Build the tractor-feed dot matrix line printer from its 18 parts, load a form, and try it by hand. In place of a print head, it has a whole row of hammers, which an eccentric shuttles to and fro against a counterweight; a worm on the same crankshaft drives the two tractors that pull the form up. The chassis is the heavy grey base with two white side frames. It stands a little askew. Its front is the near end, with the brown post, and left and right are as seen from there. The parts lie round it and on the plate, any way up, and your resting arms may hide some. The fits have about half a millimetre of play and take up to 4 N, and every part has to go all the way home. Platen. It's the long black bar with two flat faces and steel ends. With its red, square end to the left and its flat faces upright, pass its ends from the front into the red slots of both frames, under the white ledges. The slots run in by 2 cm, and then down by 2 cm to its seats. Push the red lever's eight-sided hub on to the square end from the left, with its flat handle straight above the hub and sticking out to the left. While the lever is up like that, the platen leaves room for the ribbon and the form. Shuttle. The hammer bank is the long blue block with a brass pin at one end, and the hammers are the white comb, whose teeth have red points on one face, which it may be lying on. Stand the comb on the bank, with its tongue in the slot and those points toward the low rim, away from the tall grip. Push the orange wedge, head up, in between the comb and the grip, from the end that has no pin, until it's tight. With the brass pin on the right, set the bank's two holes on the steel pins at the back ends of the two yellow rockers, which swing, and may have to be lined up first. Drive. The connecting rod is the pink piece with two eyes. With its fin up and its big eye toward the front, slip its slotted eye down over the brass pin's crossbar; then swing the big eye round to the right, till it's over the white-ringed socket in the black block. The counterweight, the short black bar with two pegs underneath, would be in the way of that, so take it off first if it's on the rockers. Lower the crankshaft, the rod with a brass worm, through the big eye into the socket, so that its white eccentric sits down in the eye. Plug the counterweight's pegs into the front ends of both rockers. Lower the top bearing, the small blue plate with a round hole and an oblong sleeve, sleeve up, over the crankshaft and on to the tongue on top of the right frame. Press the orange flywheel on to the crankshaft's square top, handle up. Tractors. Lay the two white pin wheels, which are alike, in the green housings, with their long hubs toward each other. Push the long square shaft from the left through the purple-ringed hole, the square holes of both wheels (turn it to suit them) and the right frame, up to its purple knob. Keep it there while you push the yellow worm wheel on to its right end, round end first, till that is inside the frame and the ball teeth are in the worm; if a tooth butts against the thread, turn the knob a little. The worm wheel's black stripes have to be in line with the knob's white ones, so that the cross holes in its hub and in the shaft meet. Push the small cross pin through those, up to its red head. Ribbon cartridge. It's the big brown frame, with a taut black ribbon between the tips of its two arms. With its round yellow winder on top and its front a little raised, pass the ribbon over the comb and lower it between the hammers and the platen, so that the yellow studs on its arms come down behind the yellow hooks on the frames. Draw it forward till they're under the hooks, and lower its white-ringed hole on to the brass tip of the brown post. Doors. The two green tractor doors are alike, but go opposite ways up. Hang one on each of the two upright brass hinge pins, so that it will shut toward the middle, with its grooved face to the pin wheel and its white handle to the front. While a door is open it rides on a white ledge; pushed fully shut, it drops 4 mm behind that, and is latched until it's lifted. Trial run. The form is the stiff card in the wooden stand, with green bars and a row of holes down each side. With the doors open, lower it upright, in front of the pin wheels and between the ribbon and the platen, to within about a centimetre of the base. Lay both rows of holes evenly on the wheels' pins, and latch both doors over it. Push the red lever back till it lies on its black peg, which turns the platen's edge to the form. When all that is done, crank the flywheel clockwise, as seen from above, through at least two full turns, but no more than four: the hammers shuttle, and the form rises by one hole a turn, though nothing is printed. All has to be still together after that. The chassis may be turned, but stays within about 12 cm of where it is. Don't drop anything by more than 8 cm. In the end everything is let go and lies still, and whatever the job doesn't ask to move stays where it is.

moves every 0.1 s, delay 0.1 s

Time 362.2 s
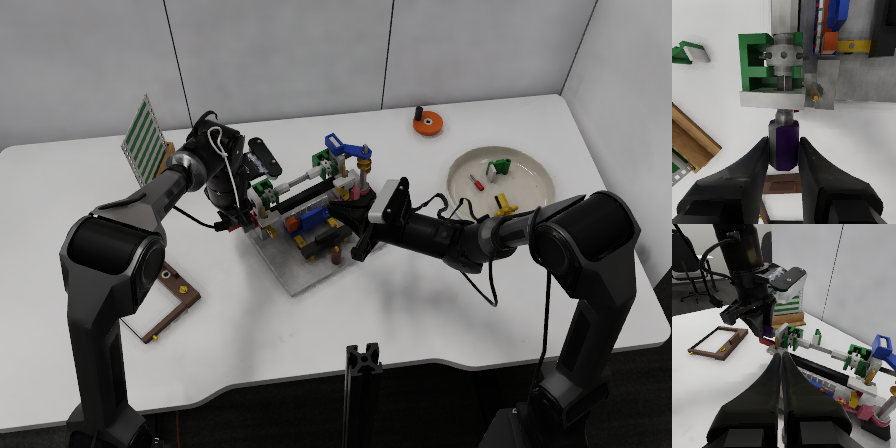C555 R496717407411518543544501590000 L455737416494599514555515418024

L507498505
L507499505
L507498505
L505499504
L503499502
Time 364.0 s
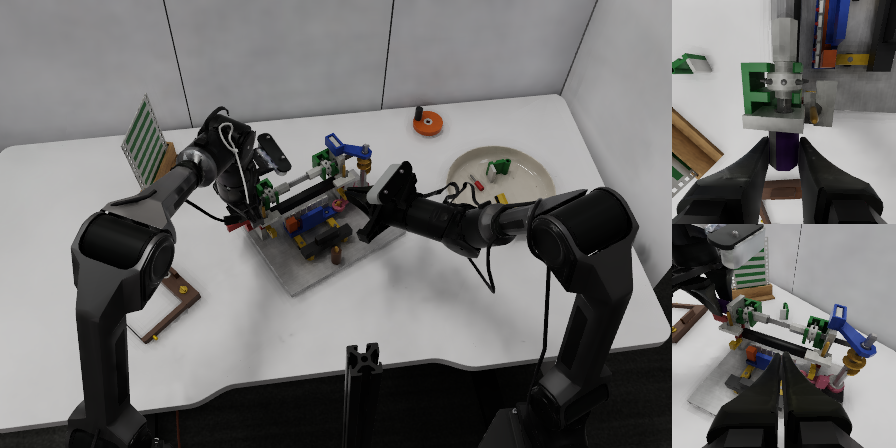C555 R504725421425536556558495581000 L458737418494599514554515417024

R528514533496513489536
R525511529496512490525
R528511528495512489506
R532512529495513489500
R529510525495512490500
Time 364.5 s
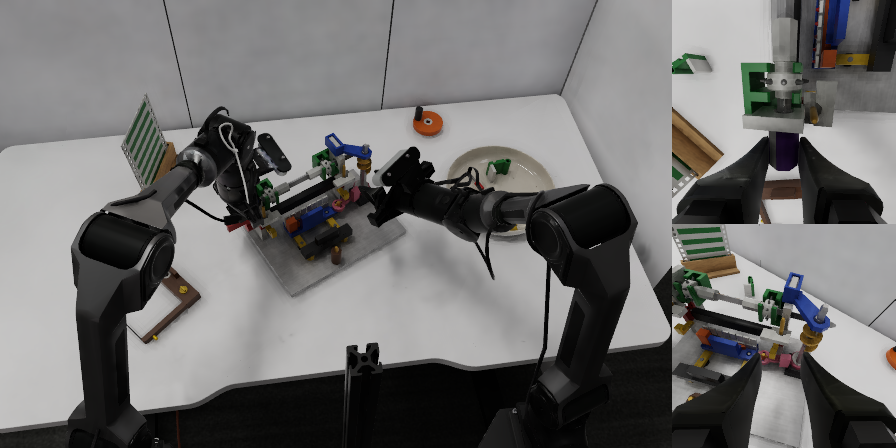C555 R514731431440549563568491572035 L458737418493599514554515417024

R532511524494513490500
R535512524493513490500
R531510521494512491500
R534510519493512491500
R537510518491513490500
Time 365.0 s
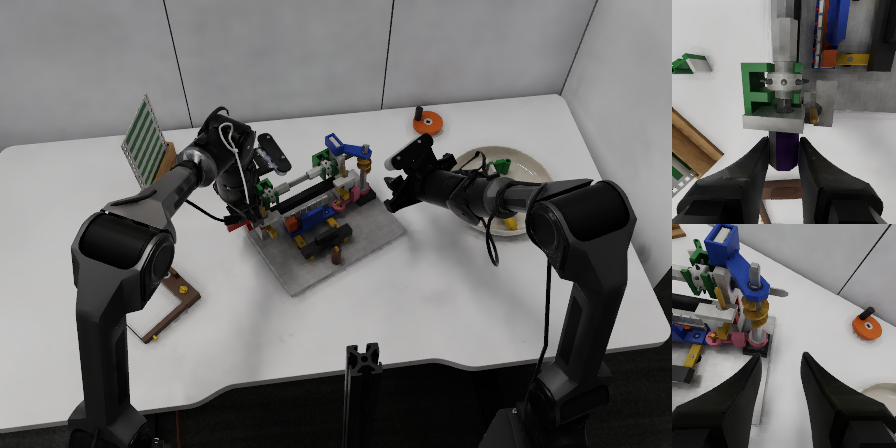C555 R525736439456560567577487563035 L458737418493599514554515417024

R533508515492512491500
R536508513491513491500
R540509511490513490500
R534507510492511492500
R537507507490512492500
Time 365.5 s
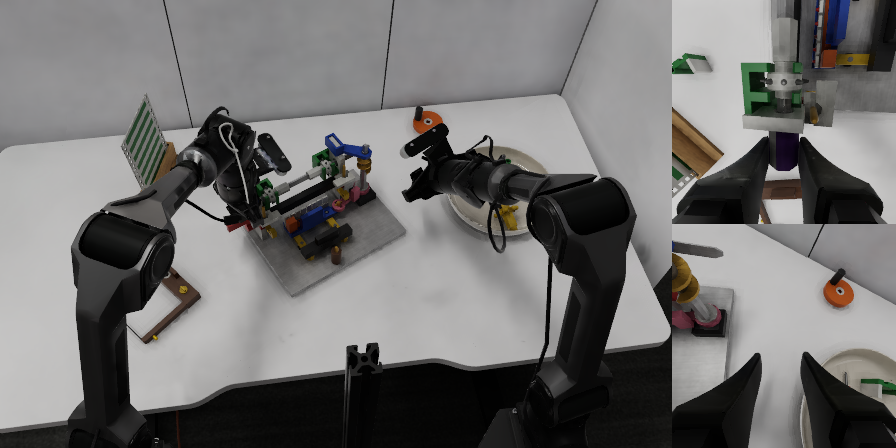C555 R540741444477573564584482551035 L458737418493599514554515417024

R540508505488513492500
R532505504490511494500
R535505500488512494500
R538506498486513493500
R543505494484514492500
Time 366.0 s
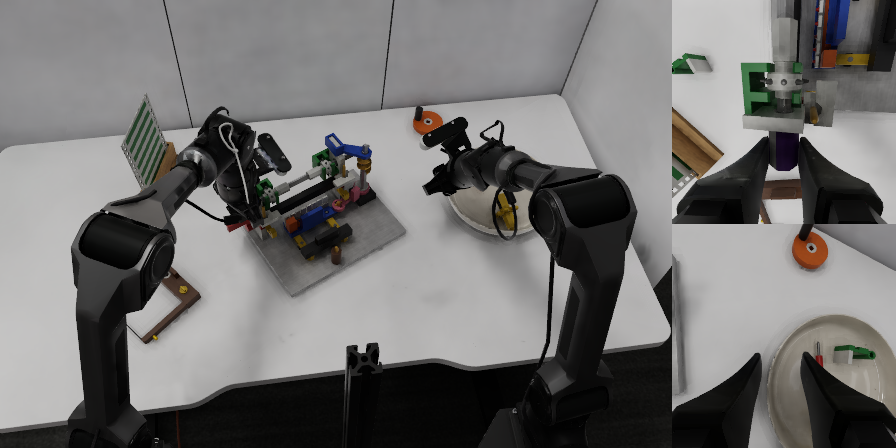C555 R553744446494583555589480540035 L458737418493599514554515417024

R541504491483514493500
R531503491487511495500
R525501491488509497500
R521500491490508497500
R519499492490507498500
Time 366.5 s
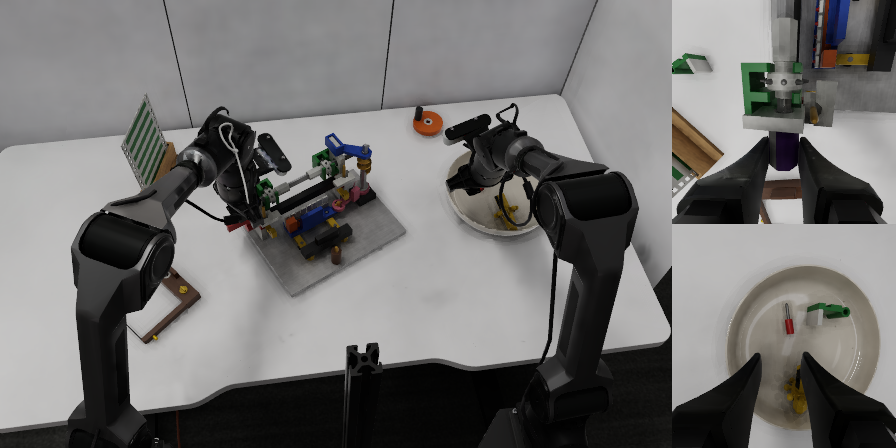C555 R566746443509592538593479530035 L458737418493599514554515417024

R517498493492507498500
R513498494494505499500
R510498495495504499500
R509498495495504499500
R509497495494504499500
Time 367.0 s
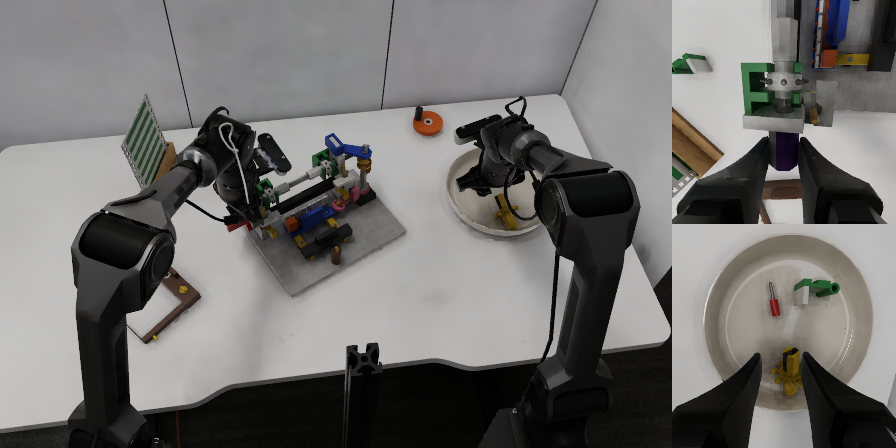C555 R571747440513595530594479526035 L458737418493599514554515417024

R510497494494505500500
R510497494495504500500
R507498496496503500500
R504498498498502500500
R502497500
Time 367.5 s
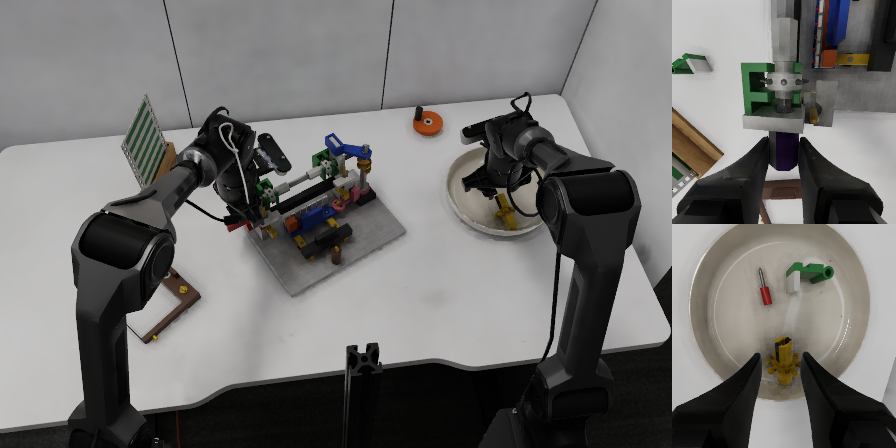C555 R574747438515596524595479523035 L458737418493599514554515417024

R502497500
R502497500
R502497500
R502497500
R501498499
hold
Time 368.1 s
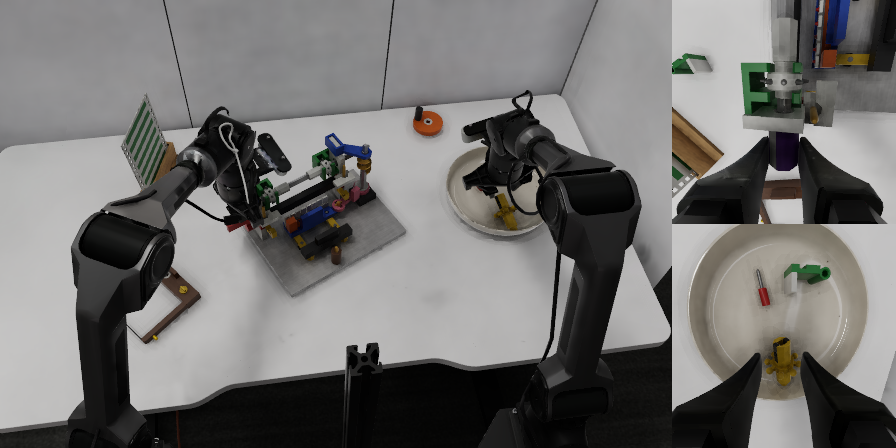C555 R574746439515596524595480523035 L458737418493599514554515417024

hold
hold
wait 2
R504502499497498502500
R507503498494497505500
R509505497490494510500
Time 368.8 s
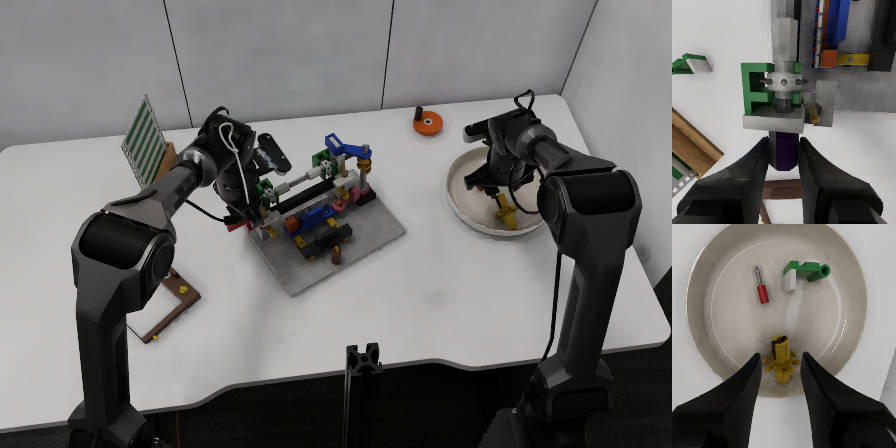C555 R575746438515596522595480523035 L458737418493599514554515417024

R509507495488492513500
R505506495491493510500
R503504497494491511500
R501502499495490514500
R501499502497488517500
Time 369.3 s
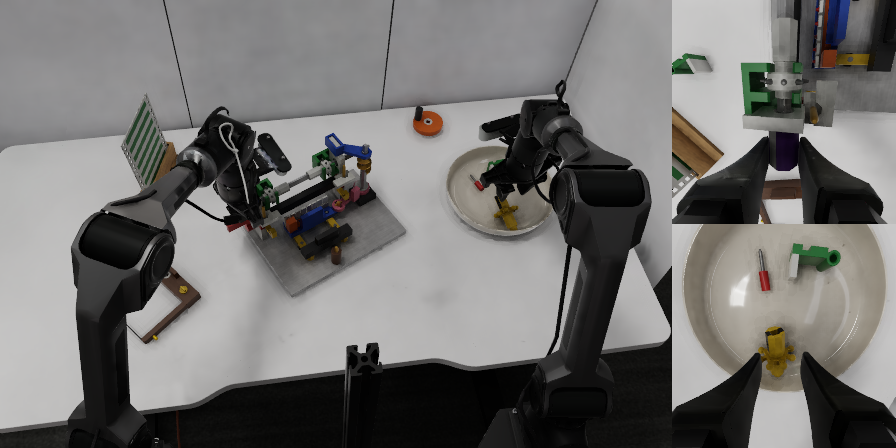C555 R579747437498599511594499533035 L458737418493599514554515417024

R501497502498487518500
R499497503499488515500
R498497503501490513500
R497498502501494508500
R497500500500497504500
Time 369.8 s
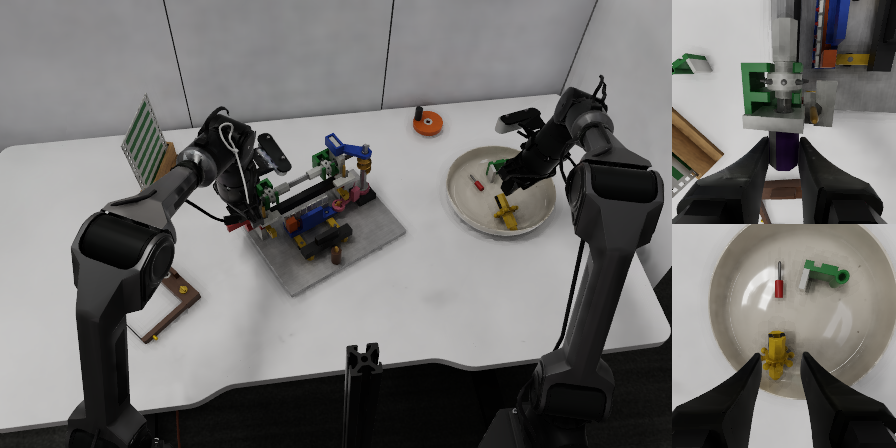C555 R579745439475597508587518546035 L458737418493599514554515417024

R498501500
R498502499
R498502499
R499502499
R499502499
hold
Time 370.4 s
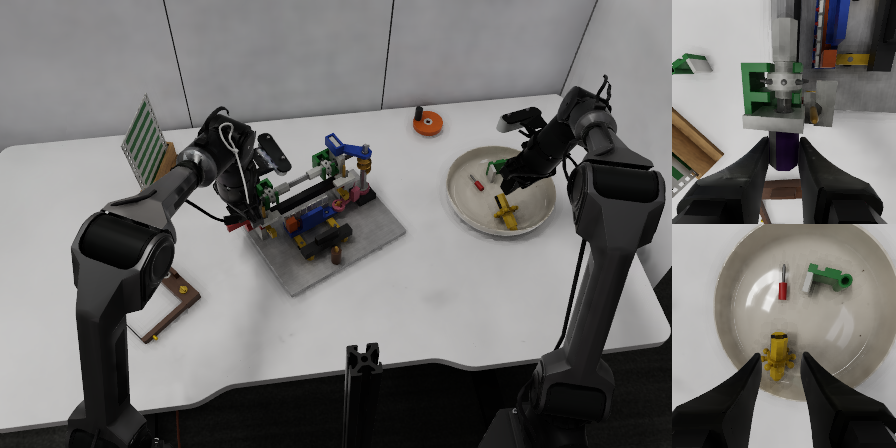C555 R579745439473596508586520548035 L458737418493599514554515417024

hold
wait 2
R496508501
R493515501500499501500
R492515501
R493516501
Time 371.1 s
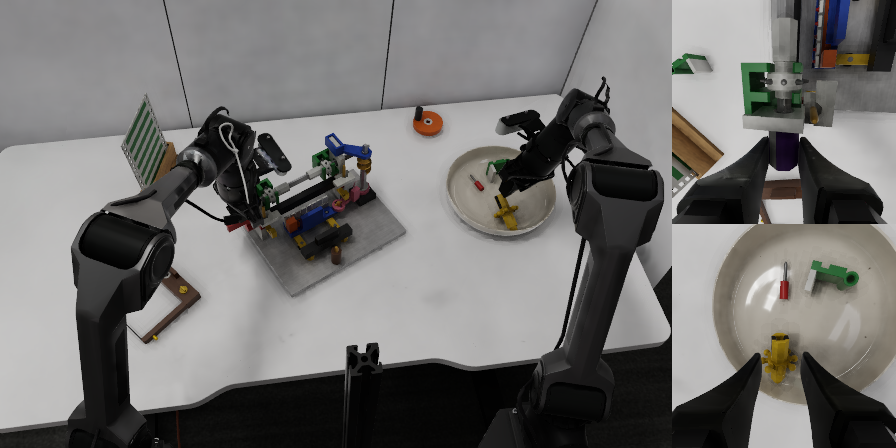C555 R578747439472596506585522548035 L458737418493599514554515417024

R493515501
R494514501
R495511501
R496510501
R496511501
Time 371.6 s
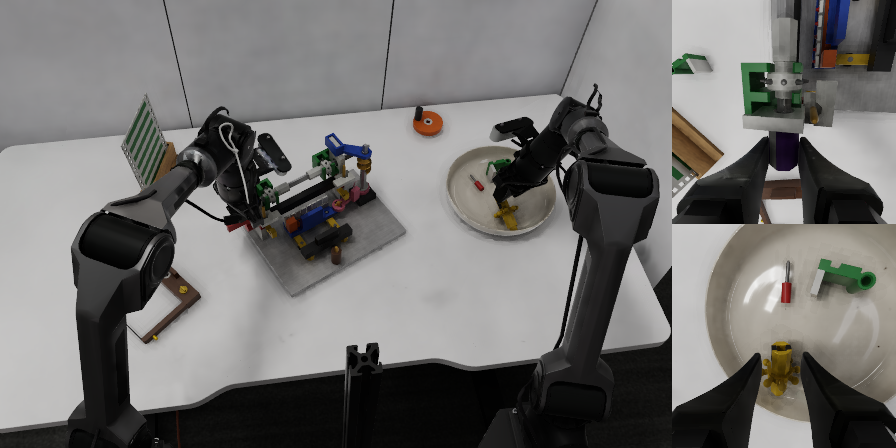C555 R577752439471596506585522548035 L458737418493599514554515417024

R495512500
R495512500
R496509500
R497506500
R497504499
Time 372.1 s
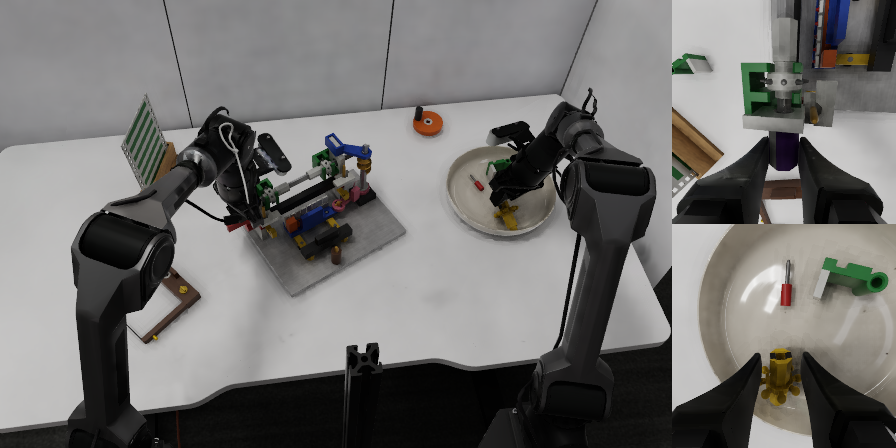C555 R576755439471596506585522548035 L458737418493599514554515417024

R497504499
R498503499
hold
hold
hold
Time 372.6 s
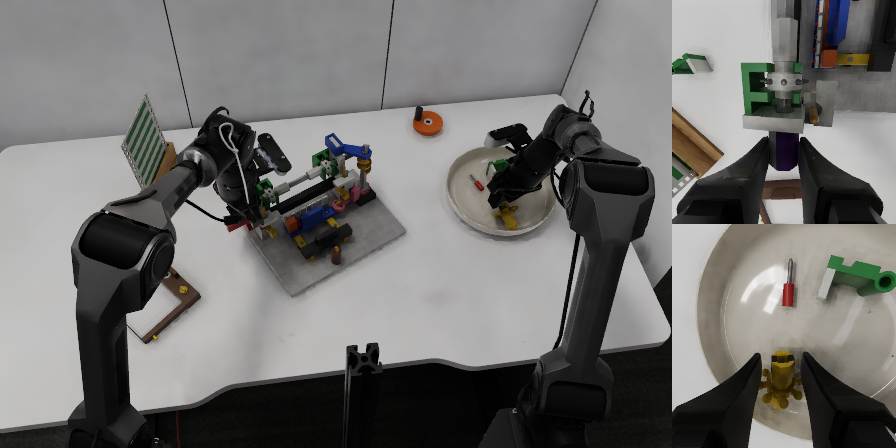C555 R575756439472596506585522548035 L458737418493599514554515417024

hold
R500499500500500500465
R500499501500500500465
R500499500500500500479
R500499500500500500481
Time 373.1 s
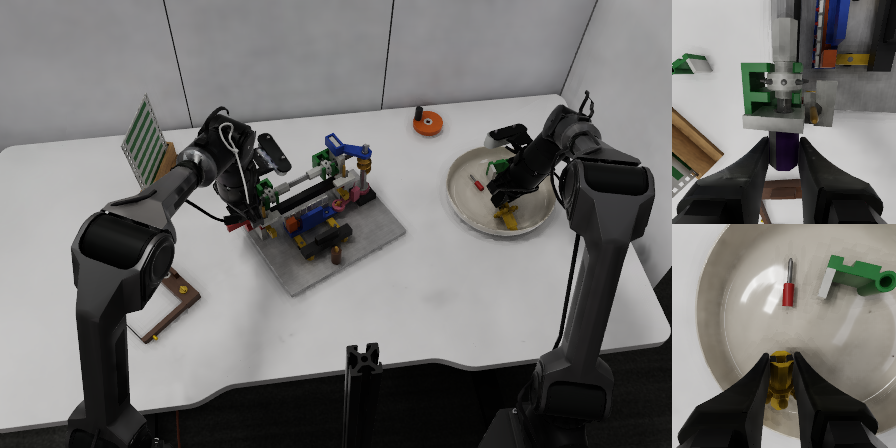C555 R575756439472596507585522548020 L458737418493599514554515417024

R500499500500500500481
R500499500500500500481
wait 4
R499488500500501500490
R498477500501502500490
R491473506501509503490
R486474511502514505490
R482478515501519507490
R479480518501522508490
R479479521502523509490
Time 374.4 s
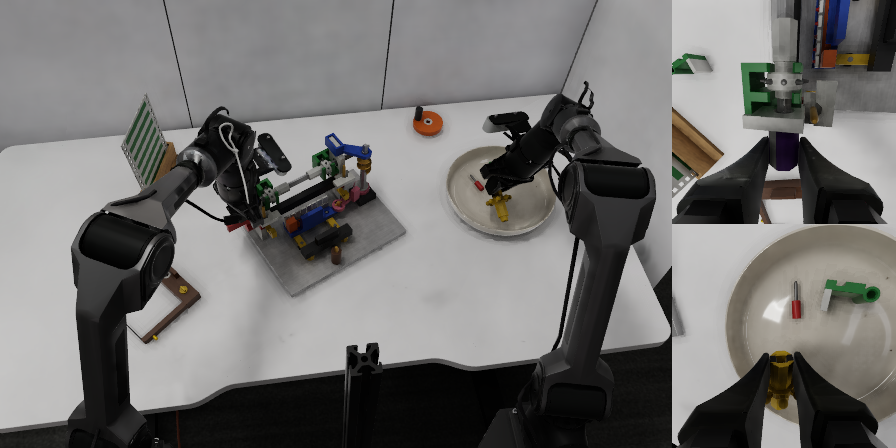C555 R571749442469594511590526535019 L458737418493599514554515417024

R479478522502523509490
R480478523502523510490
R480478523502523510490
R480477523502523511490
R480477522502522512490
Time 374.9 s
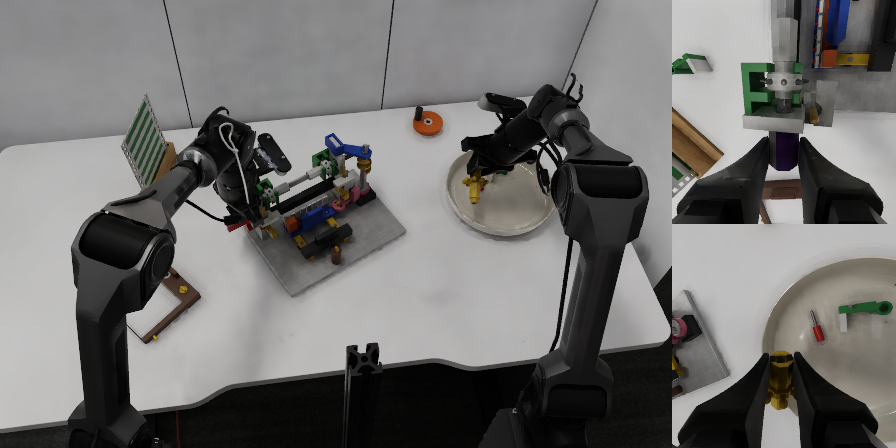C555 R562743448463590521593537506019 L458737418493599514554515417024

R480476522501522512490
R480475522501522512490
R479475521501521513490
R479476520500521514490
R479477519500520515490
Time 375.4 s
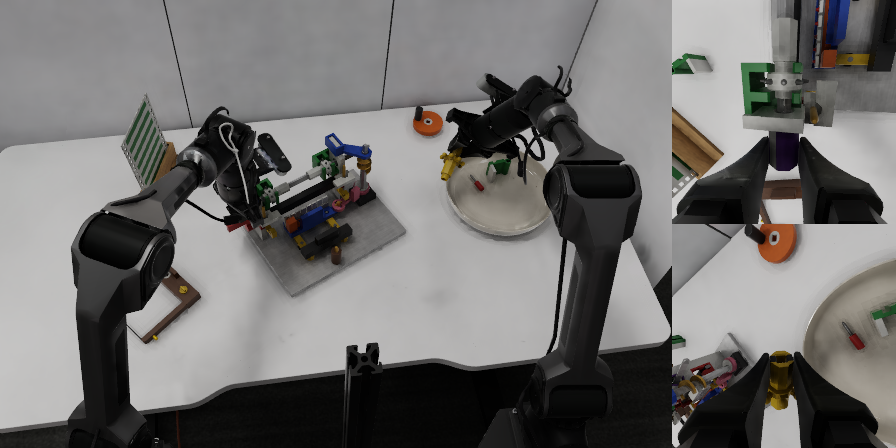C555 R553736455457585531583551478019 L458737418493599514554515417024

R479477519499520515490
R478478519499520515490
R478478518499520515490
R476482518498519516490
R475484518497518517490
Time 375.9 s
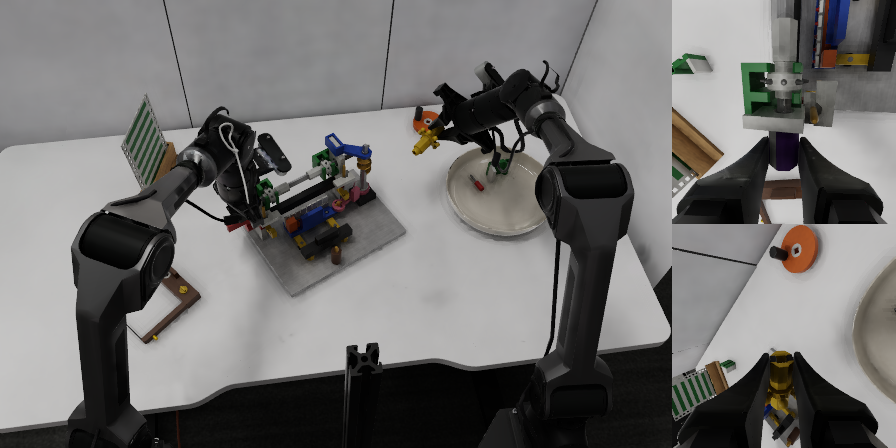C555 R543730461451577540563563456019 L458737418493599514554515417024

R475495516498515514490
R477506514498512511490
R481512512499509507490
R486512509499507505490
R491512506499504503490
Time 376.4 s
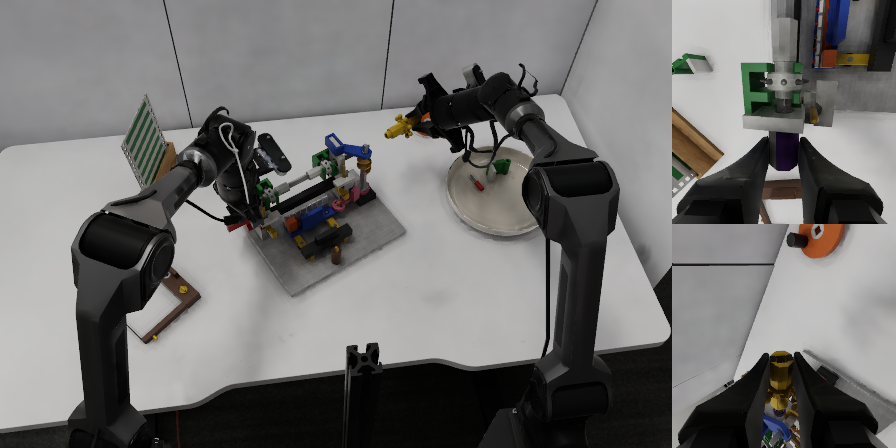C555 R534729465447571546545570445019 L458737418493599514554515417024

R494512505500503501490
R496512503
R497511503
R497510502
R497510502
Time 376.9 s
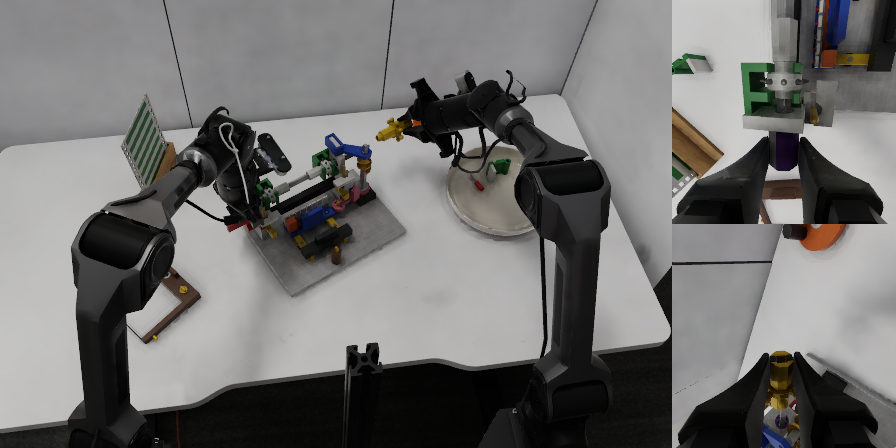C555 R530734466447570548541571442019 L458737418493599514554515417024

R497511502
R498509502
R500506502
R501504502
R501503501
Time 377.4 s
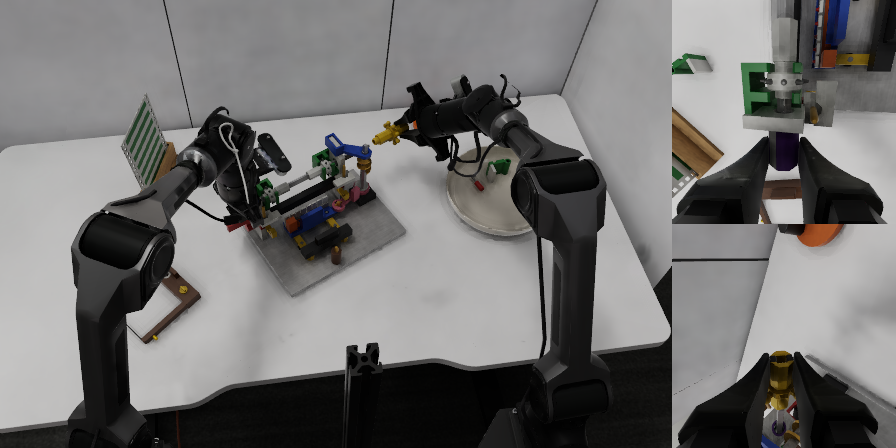C555 R529736467447570548541571442019 L458737418493599514554515417024

R501503501
R501502501
R501502501
R501502501
hold
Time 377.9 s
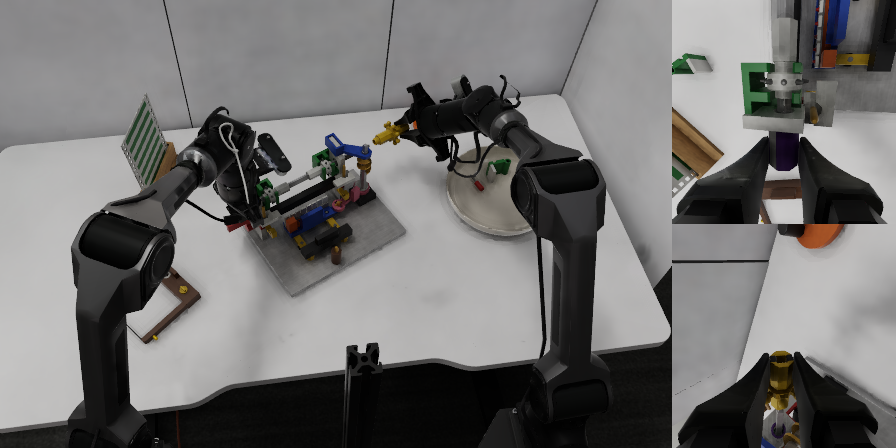C555 R529736467447570548541571443019 L458737418493599514554515417024

hold
hold
hold
R499499499501500501490
R497499499502500502490
R497499499503500502490
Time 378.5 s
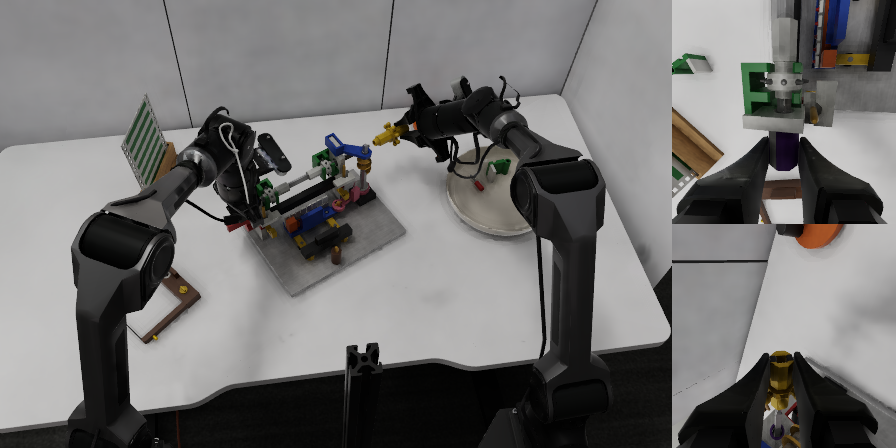C555 R529737467447570548541571443019 L458737418493599514554515417024

R497497499503500502490
R497496499503500501490
R498494499
R497493499
R495492498
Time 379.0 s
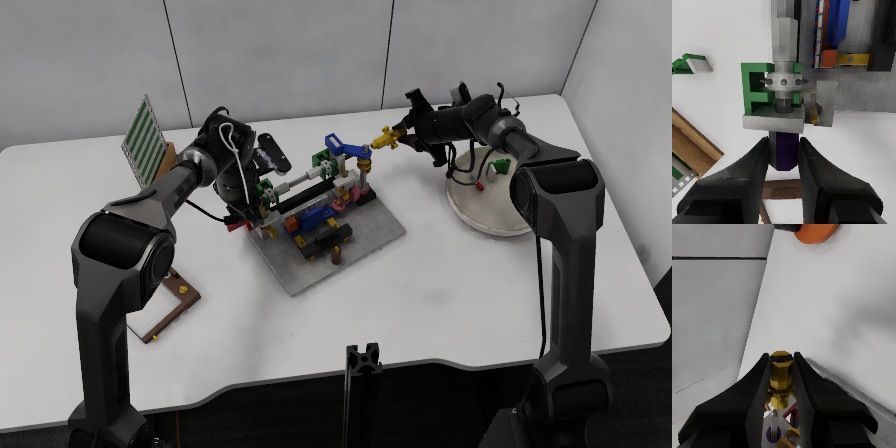C555 R528739466446568550540573444019 L458737418493599514554515417024

R494493497
R494493496
R494493496
R494493497
R494493497
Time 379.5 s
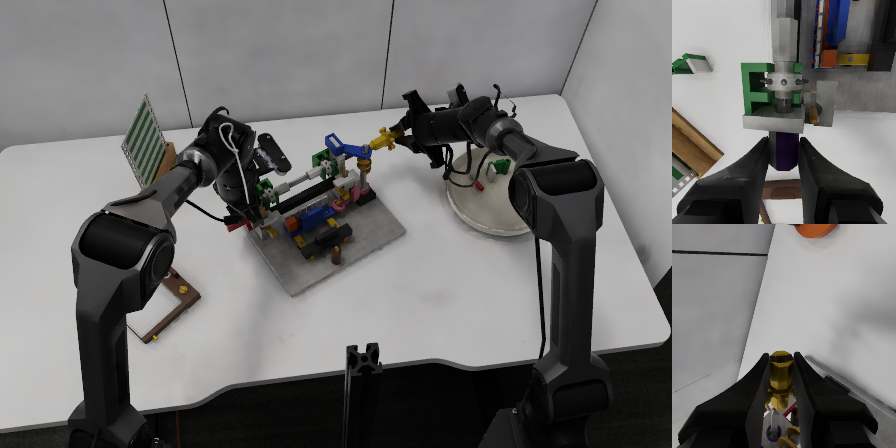C555 R527738466447568550540573444019 L458737418493599514554515417024

R494493497
R495494497
R495494497
R495494497
R495494497
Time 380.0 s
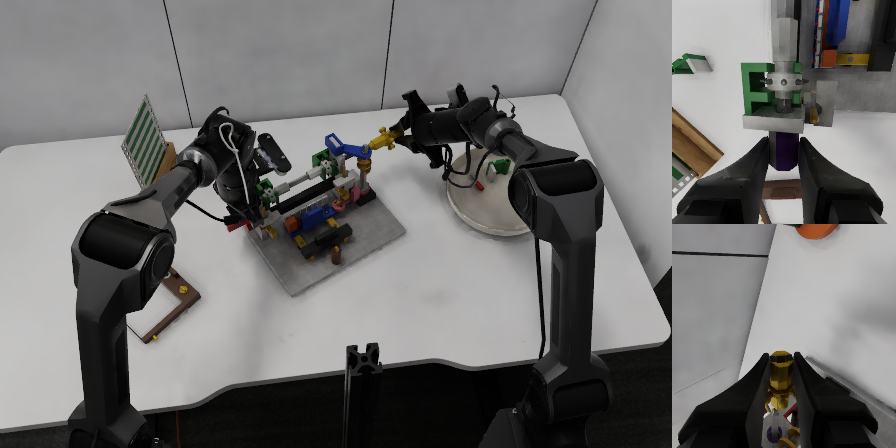C555 R527738466447568551540573444019 L458737418493599514554515417024

R495495497
R497497498
hold
hold
hold
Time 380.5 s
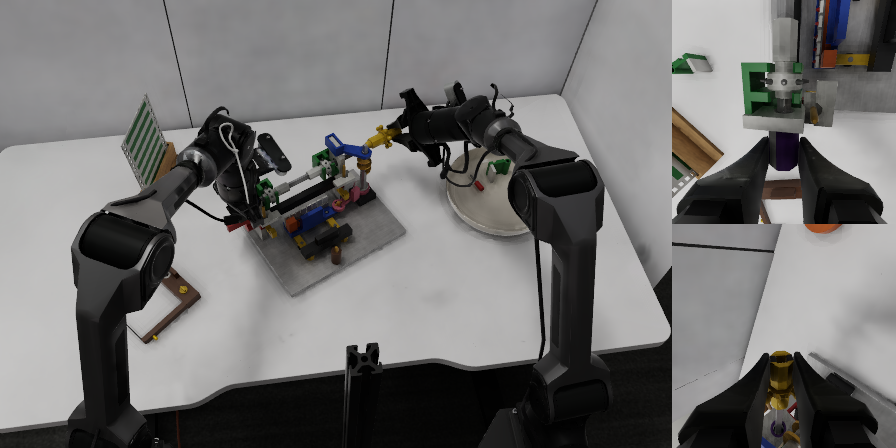C555 R525737465446567551540574446019 L458737418493599514554515418024

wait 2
R499500499
R496500497
R494500496
R492500495
R492500495500501501490
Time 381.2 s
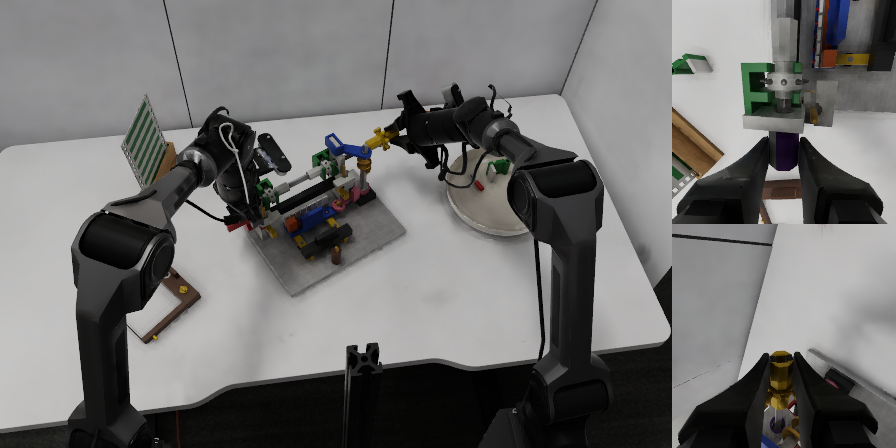C555 R524737464446567550540573445019 L458737418493599514554515417024

R495500497
R497500499
hold
R501499502
R501499502
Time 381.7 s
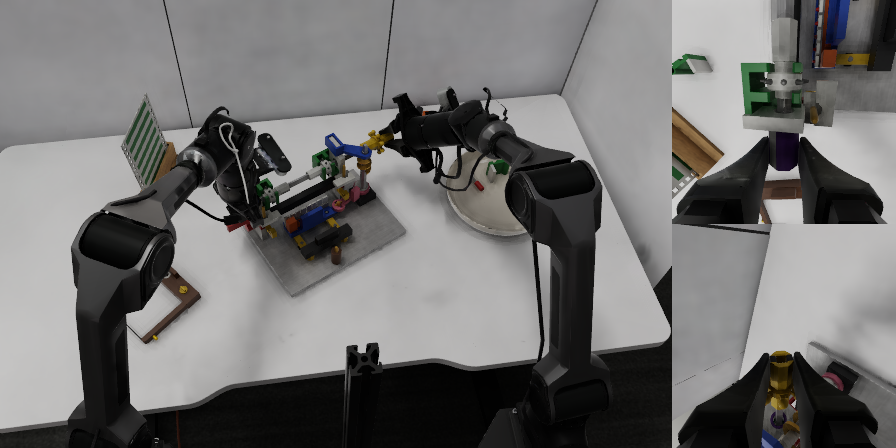C555 R522737462445567549538573444019 L458737418493599514554515417024

R502499502
R501499502
R501499502
hold
hold
R500500500
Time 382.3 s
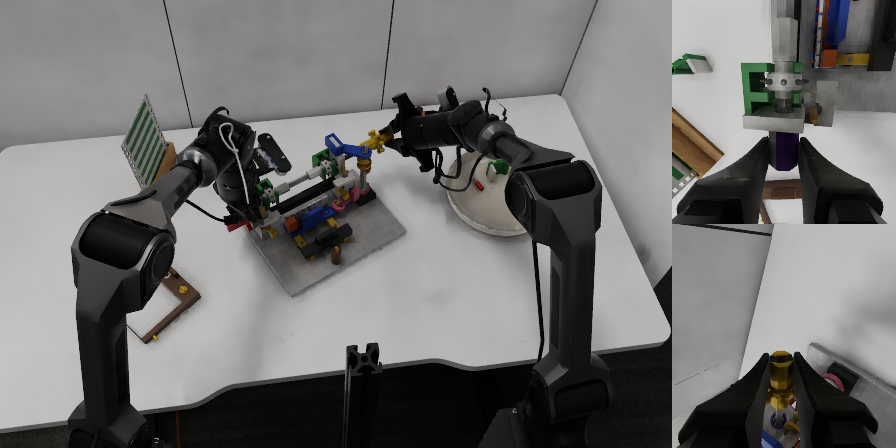C555 R522737462445567550539574445019 L458737418493599514554515417024

hold
R500500499500500500514
R499500499500500500509
R499500499500500500507
hold
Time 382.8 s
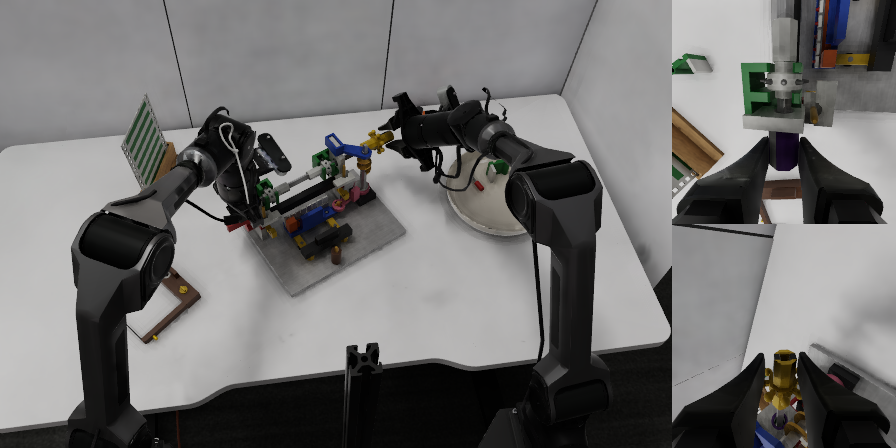C555 R522736462446567551539574445028 L458737418493599514554515417024

R499502499
R500502499
R510502505
R520502512
R525489508
R529476504
R526480496497495504500
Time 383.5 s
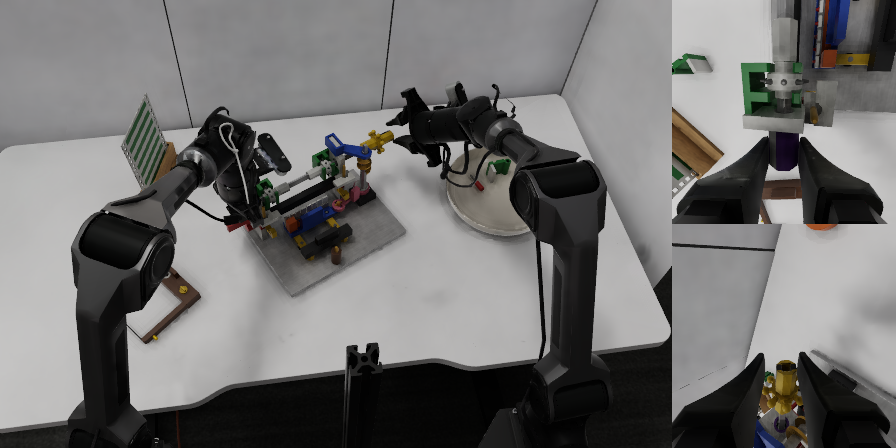C555 R525736464446566552538574445028 L458737418493599514554515417024

R522485492496490508500
R510500498497489510500
R500508503498490510500
R493513507499492508500
R490513506499495506481
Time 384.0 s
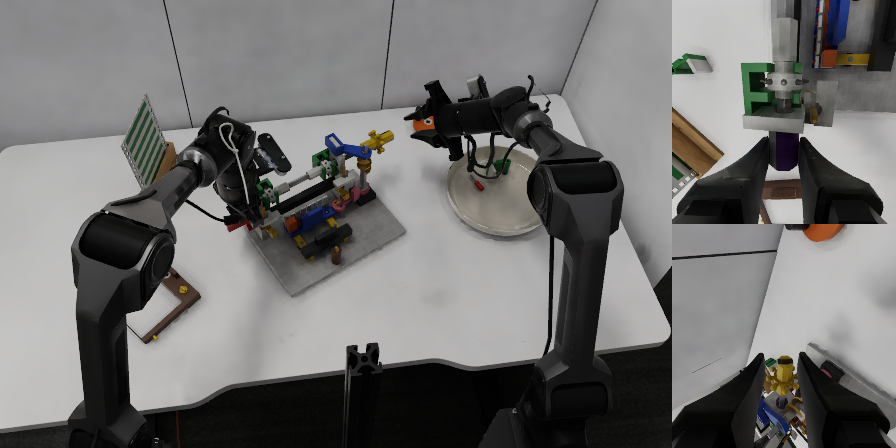C555 R533731464436563545537576446028 L458737418493599514554515417024

R490509505499497503480
R492506505499498502490
R493504505
R491505504
R490505503
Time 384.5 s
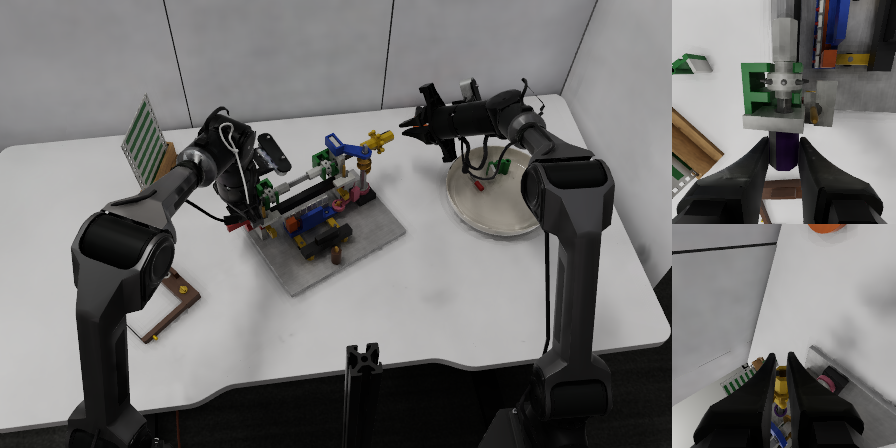C555 R530735466432560542535577447009 L458737418493599514554515417024

R490505503
R494504503
R497503502
R499502502
R499502502
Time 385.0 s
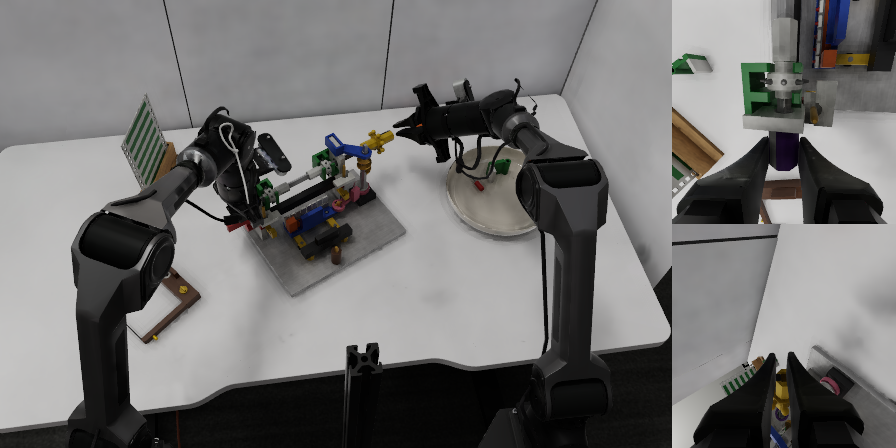C555 R527736467431560541535577446009 L458737418493599514554515417024

R499502502
R500503501
R500502500
hold
hold
hold
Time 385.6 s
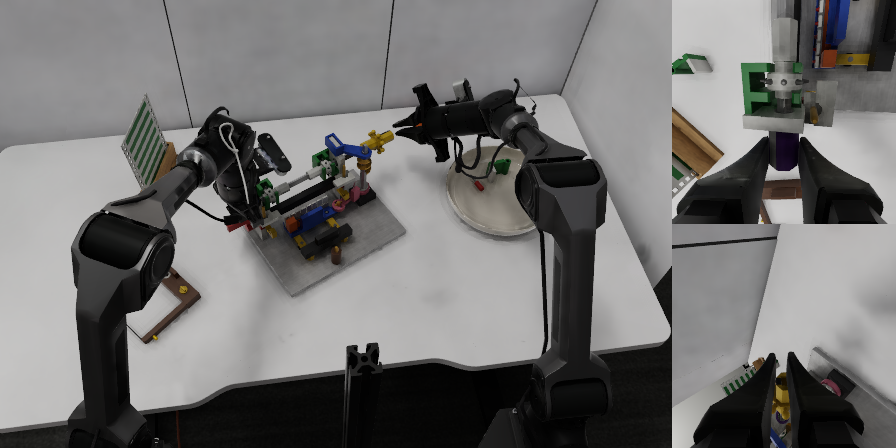C555 R527737468431560541535577446009 L458737418493599514554515417024

hold
hold
hold
hold
R497500498 L500500500503500502490
R494500496 L500500500505500504490
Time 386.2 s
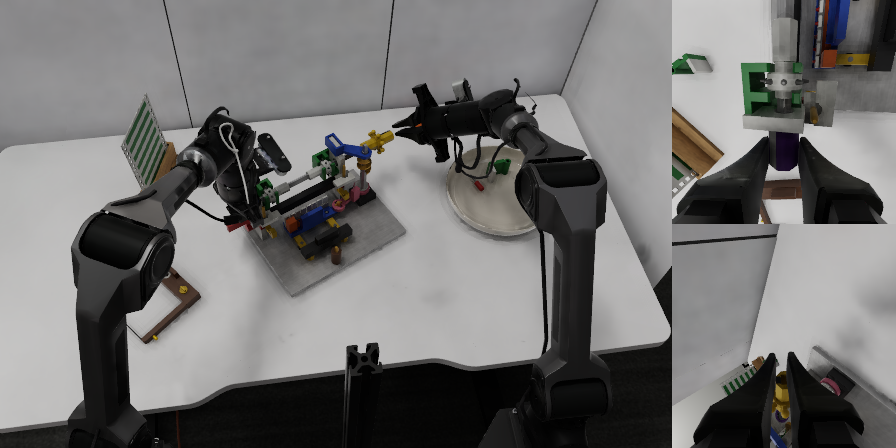C555 R527737467431560541535577446009 L458737418493599514554515417024

R492500494 L500500500508499505490
R491500493 L500500500509499506490
R491499493 L500500501510499506490
R492497495 L500500501510499506490
R492496496 L500500501510499507490
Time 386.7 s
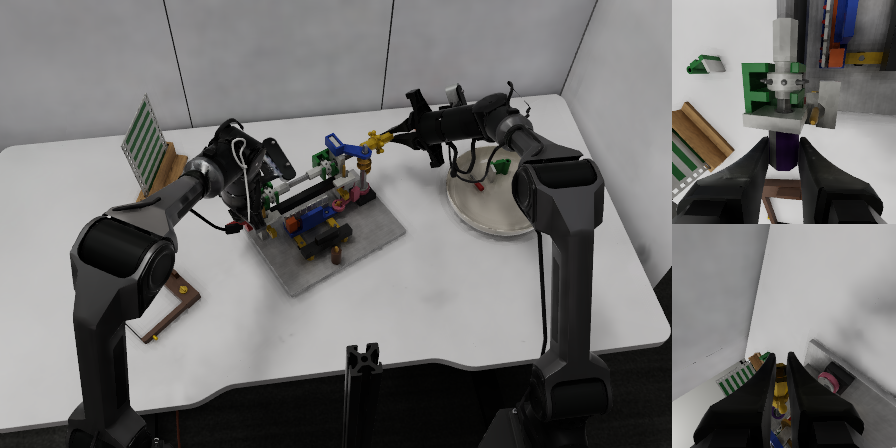C555 R524738465431561538536576445009 L458737418486596524553528420024

R491497494 L500500501510499507490
R490497493 L500499501510499506490
R489498492 L500500501511500506490
R489498493 L500500501511500506490
R491497494 L500499501511500506490
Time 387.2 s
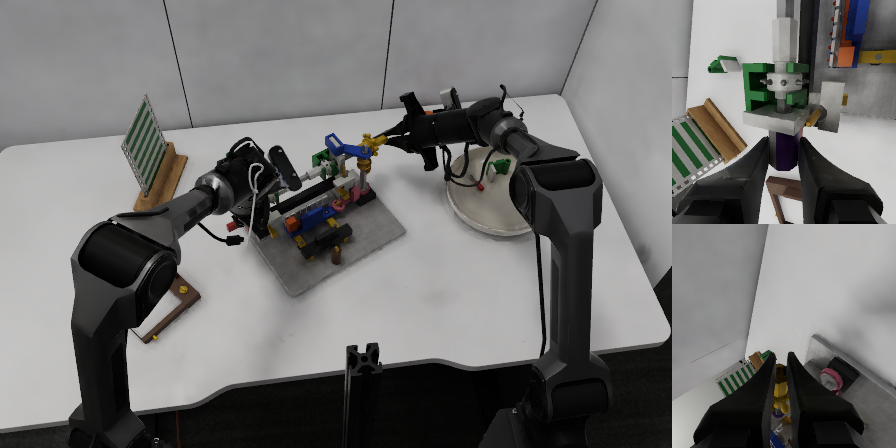C555 R521738462431561539536576446009 L458737419477590536550543424024

R494497497 L500499501511500506490
R498496499 L500499501511500506490
R500496500 L500500501510500506490
R501497500 L500500501510500506490
R501497501 L499500501510500506490
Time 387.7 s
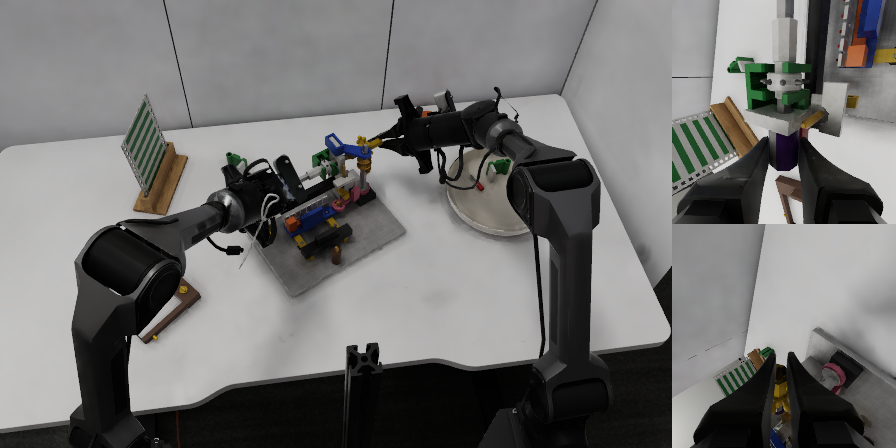C555 R519738461430561538536576446009 L458737419469582548545557431024

R501497501 L499500501511500507490
R500497501 L499500501511500507490
L500500501511500507490
L499500501511500507490
L499499501511500507490
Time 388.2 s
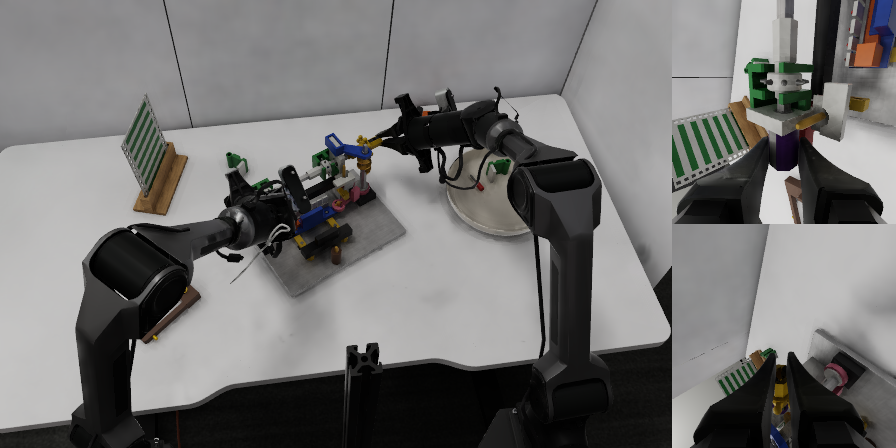C555 R519737461431560540535576446009 L458737419463572558540569440024

L500499501507500505490
L500499501504500503490
R497500497 L499500501503500502490
R494500495 L500500501
R492500494
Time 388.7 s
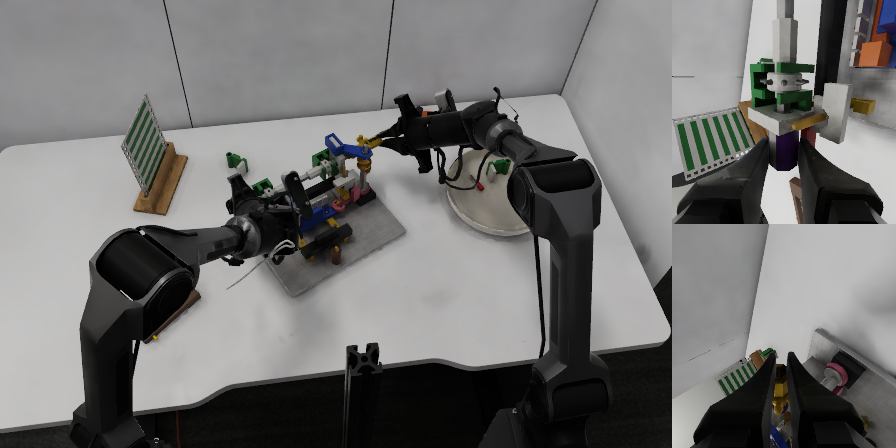C555 R519737461431560540535576446009 L458737419460567563537574444024

R491500494
R491500495
R492500495
R494500496
R494500496
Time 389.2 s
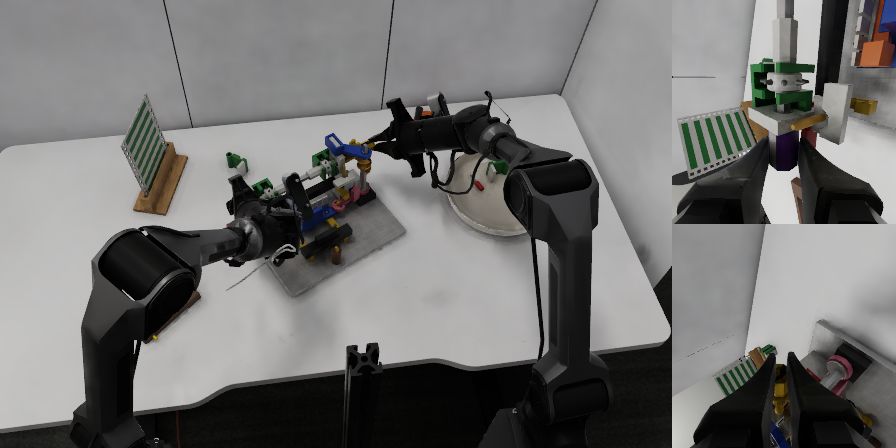C555 R515737458431560540536576446009 L458737419459565564536576446024

R493500496
R494500496
R496500498
R497500498
R497500498
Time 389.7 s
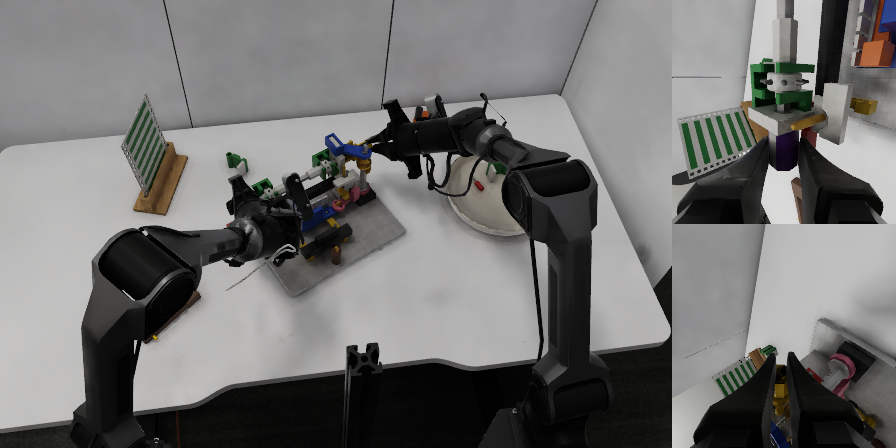C555 R514737458432560541535577446009 L458737419459565564536576446024

R497500498
R497500498
R497500498
R497500498
R497500498
R497500498
R497500498
R498500498
R498500498
R498500498
R498500498
R498500498
R498500498
R498500499
R498500499
R498500499
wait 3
R510500506 L501499501
R521501514 L502499501
R527502514503498497500 L502499501
R534505513507498493500 L502499501
R541509513512498488500 L502499501
R546511513515497485500 L502499501
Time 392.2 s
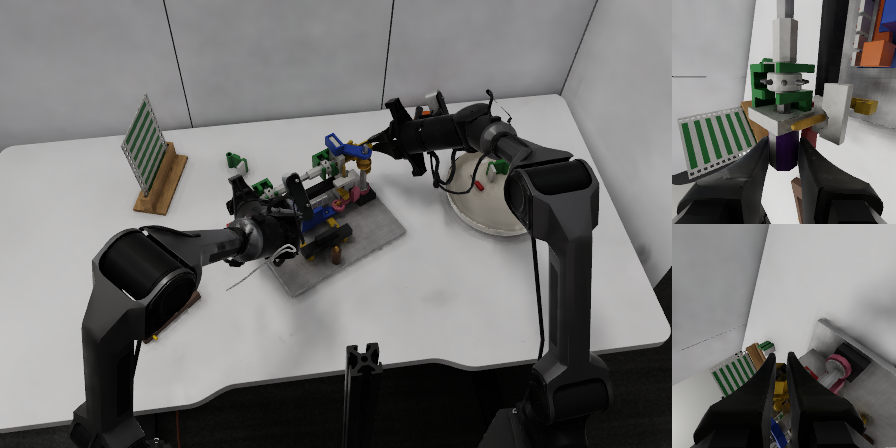C555 R516737458430560538540578452009 L458737419459565564536576446024

R550512511516497483517 L502499501
R552510511517497481517 L502499501
R553509510518497480509 L502499501
R553510510517497480500 L502499501
R553510508517496480500 L502499501
